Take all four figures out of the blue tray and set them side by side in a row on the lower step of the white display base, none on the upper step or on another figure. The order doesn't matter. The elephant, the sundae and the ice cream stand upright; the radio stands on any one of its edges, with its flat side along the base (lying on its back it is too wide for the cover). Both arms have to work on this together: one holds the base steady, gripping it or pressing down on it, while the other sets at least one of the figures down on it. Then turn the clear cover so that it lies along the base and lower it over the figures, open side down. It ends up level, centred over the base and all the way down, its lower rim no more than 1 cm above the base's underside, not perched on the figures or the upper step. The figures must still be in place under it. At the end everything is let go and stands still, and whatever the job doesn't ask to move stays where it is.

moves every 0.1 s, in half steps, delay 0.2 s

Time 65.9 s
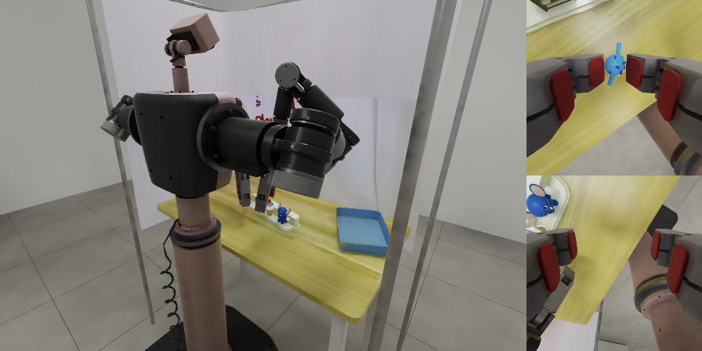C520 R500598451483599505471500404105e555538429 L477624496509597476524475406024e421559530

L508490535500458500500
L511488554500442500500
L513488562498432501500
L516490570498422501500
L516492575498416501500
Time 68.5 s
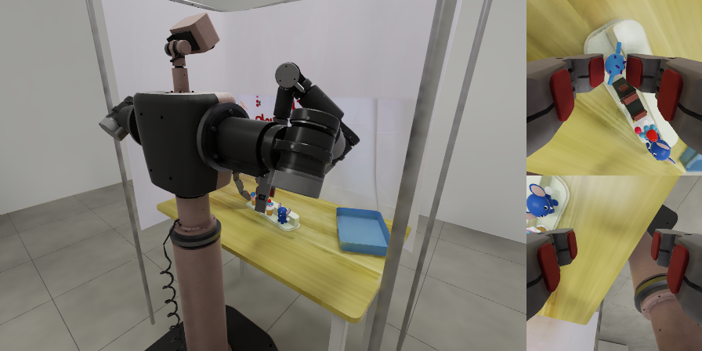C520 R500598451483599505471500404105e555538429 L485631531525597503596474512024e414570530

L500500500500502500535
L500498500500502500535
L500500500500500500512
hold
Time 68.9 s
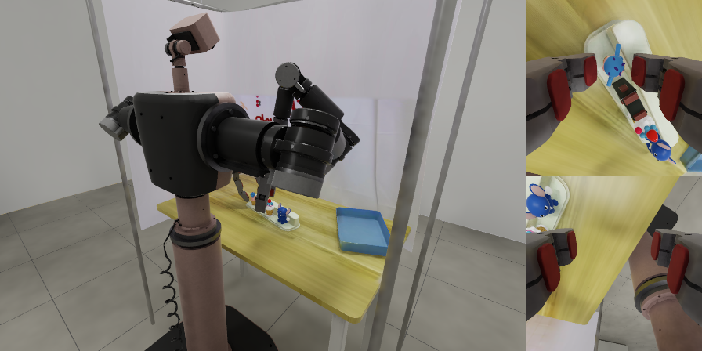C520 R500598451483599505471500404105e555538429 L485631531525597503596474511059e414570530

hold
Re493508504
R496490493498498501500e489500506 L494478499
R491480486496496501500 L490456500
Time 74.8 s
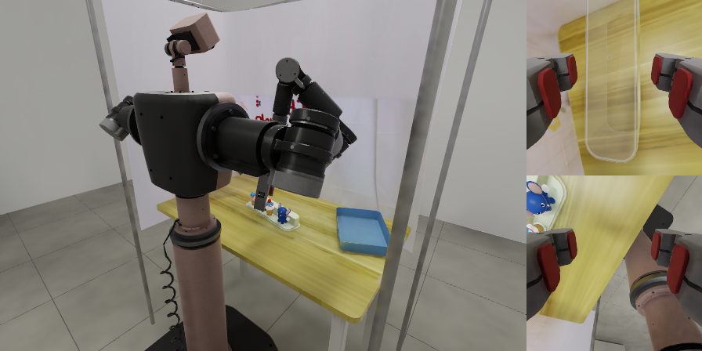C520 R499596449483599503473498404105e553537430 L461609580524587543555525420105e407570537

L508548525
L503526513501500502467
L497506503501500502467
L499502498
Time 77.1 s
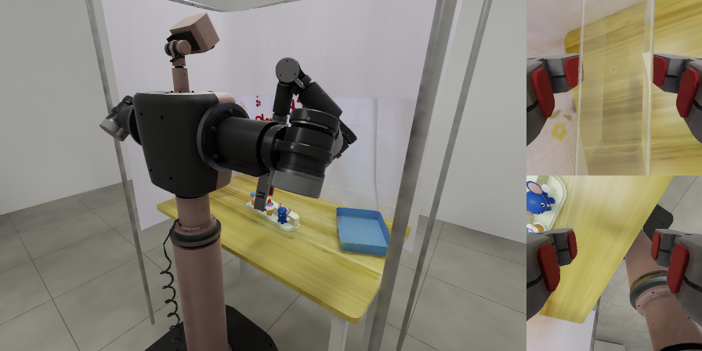C520 R499596449483599503473498404106e553537430 L461608585522587544555526421075e407567540

hold
L511490478498512501500
L521480457498524501500
L535472435499536498500
L542468419499544498500
L547466409497550500500
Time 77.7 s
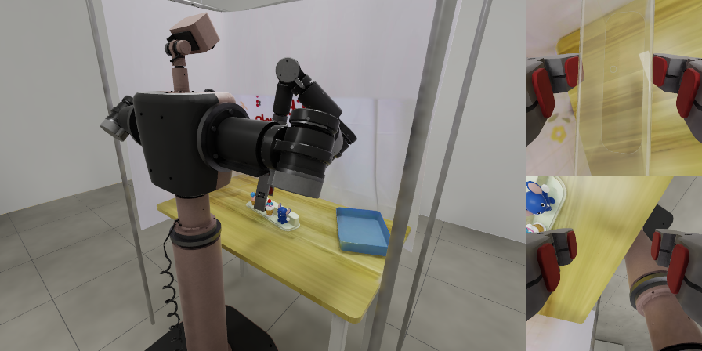C520 R499596449483599503473498404106e553537430 L465604577528588539541525412075e410565539

L552468405497552500500
L554470406497552500500
L554474406497554500500
L556478404496554498500
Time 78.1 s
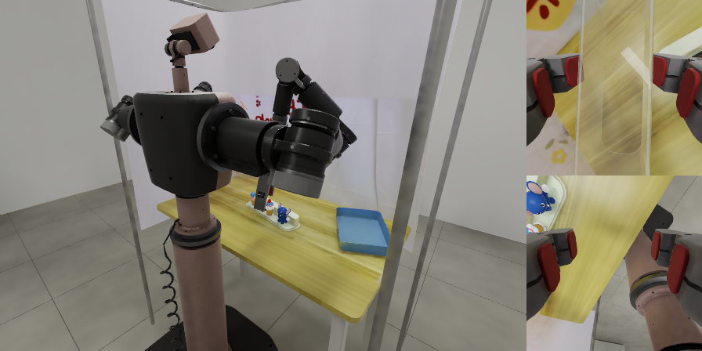C520 R499596449483599503473498404106e553537430 L476598557540589523504524403075e414562537

L559480405494552499500
L560484406496552501500
L561486408497554500500
L561490411496554498500e509460508
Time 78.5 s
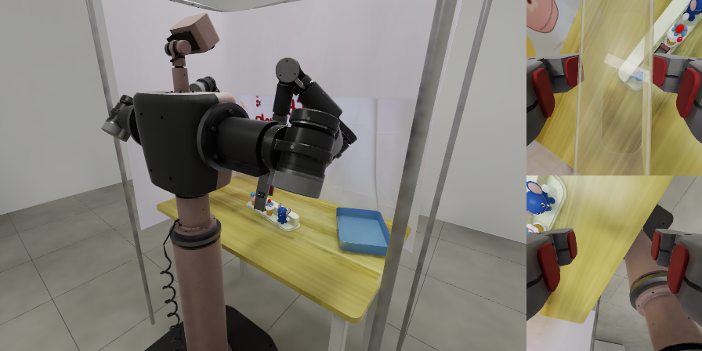C520 R499596449483599503473498404106e553537430 L489594537545589503465521409075e418556536

L562492412494550499505e511454507
L552498428496542501505
L546502436496538501505
L535502451497528500505
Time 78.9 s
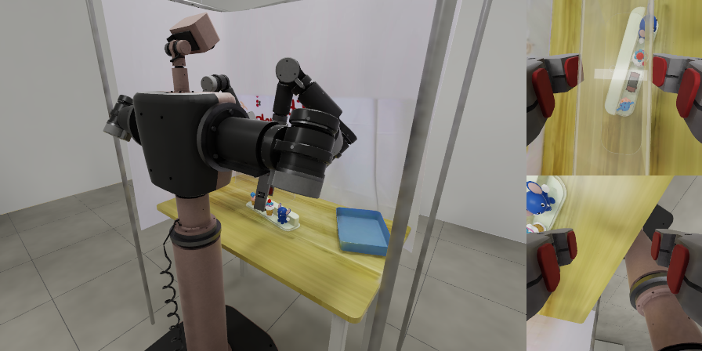C520 R499596449483599503473498404106e553537430 L503593519543589483433518428075e421548535

L525500464498520501505
L513500481500512500505e503478503
L503498495e496492508
hold
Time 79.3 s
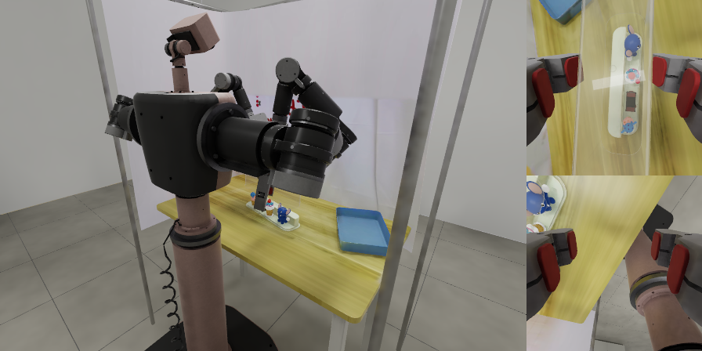C520 R499596449483599503473498404106e553537430 L509593509539588474422517440075e424543533

hold
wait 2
L495514504499498498500
L491528508497498497500
L494540505
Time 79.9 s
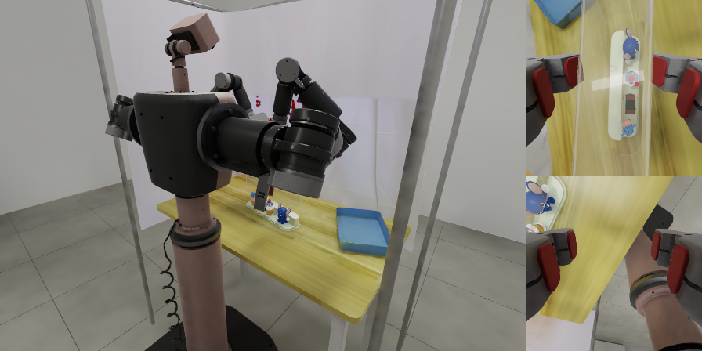C520 R499596449483599503473498404106e553537430 L508595510540588474422518440075e423545534

L498544501
L500544500
L500540500e483522511
L500522500e489508512
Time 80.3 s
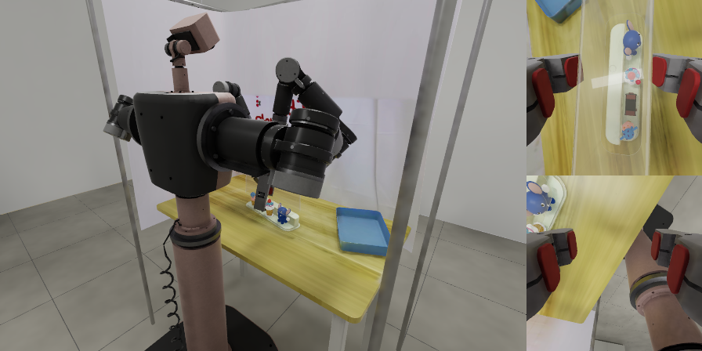C520 R499596449483599503473498404106e553537430 L508603511541588474423518439075e421550535

L497506503
hold
hold
hold
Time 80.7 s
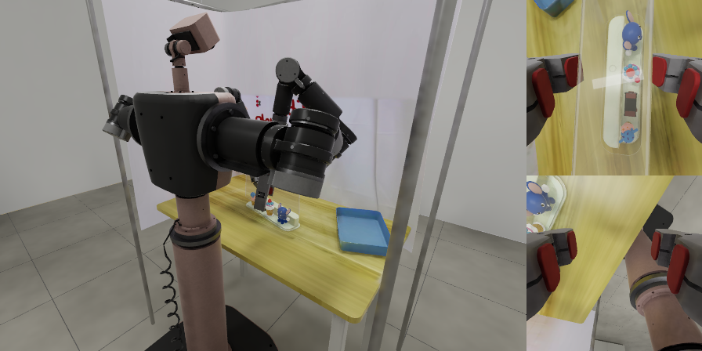C520 R499596449483599503473498404106e553537430 L507606511540588474423518439075e419553536

hold
L502518499
L503534497497502500500
L502542496
L500544500
L498534501
L498520501
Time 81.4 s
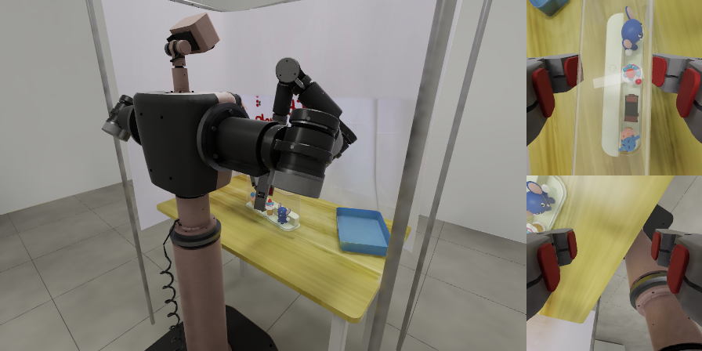C520 R499596449483599503473498404106e553537430 L508613511541587473422517440075e418556536

L500512500
L500512500
L500508500
Le494500508
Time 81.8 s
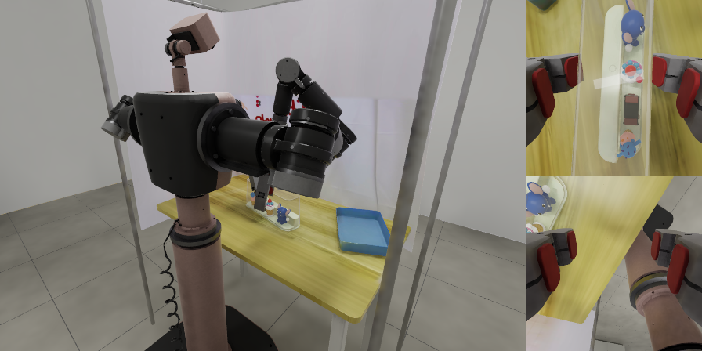C520 R499596449483599503473498404106e553537430 L508617511541587473422517440075e417559536

Le494498508
hold
hold
hold
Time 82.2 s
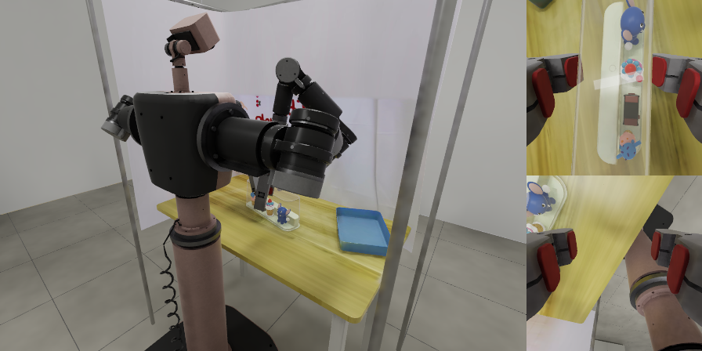C520 R499596449483599503473498404106e553537430 L508617511540587473422517440075e416559537

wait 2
L500500500500500500538
L500498500500500500538
L500498500500500500512
L500500500
hold
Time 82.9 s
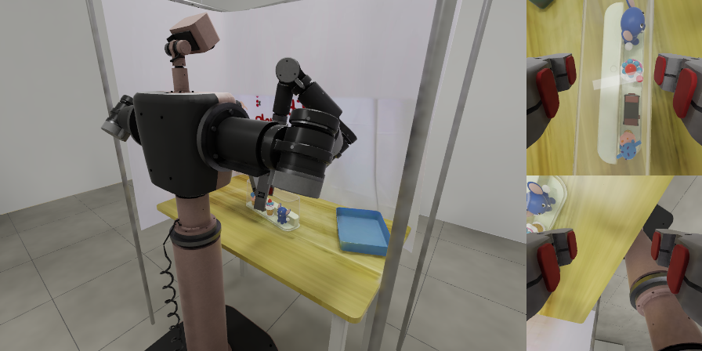C520 R499596449483599503473498404106e553537430 L508617511540587473422517440106e416559537

hold
L491482505
L483464511
L480454517
L479450515
L483458514
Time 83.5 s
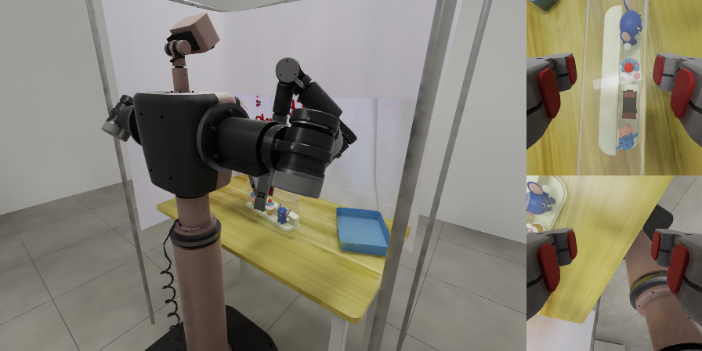C520 R499596449483599503473498404106e553537430 L505611512540587473422517440106e416556539

L486466511
L492482506
L498494501
hold
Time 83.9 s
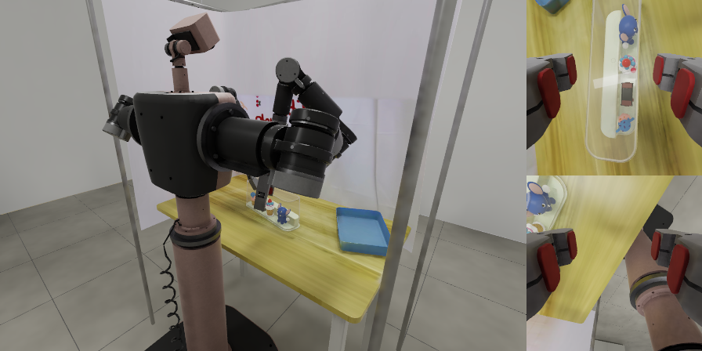C520 R499596449483599503473498404106e553537430 L502604515541587473422518440106e415553541

hold
hold
hold
hold
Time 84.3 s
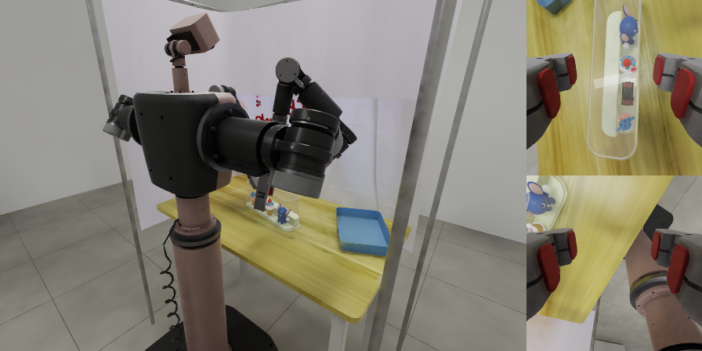C520 R499596449483599503473498404106e553537430 L502604515541587473422518440106e415553541

hold
hold
hold
hold
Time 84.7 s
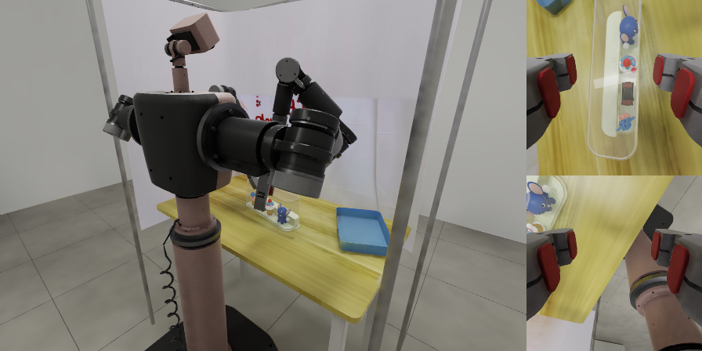C520 R499596449483599503473498404106e553537430 L502604515541587473422518440106e415553541

hold
hold
hold
hold
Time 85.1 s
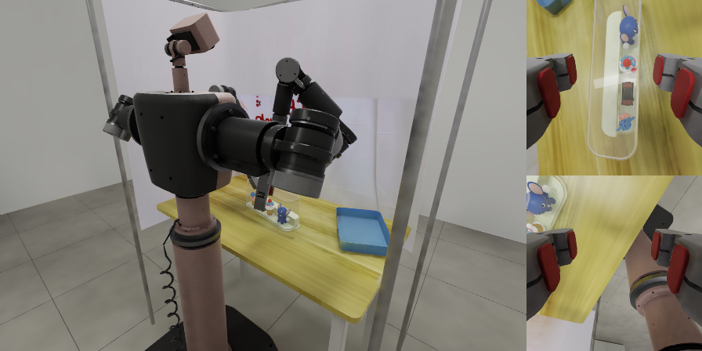C520 R499596449483599503473498404106e553537430 L502604515541587473422518440106e415553541

done
